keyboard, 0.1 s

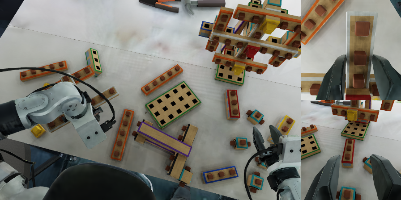R 287 545 142, -7 32 95, 100 1 7, 39. L -165 592 173, 5 100 -4, -85 2 -53, 31. Camera 687, 0 92 38, 100 0 0

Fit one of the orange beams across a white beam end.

L> d5 r4 i1 q4 j1 x31
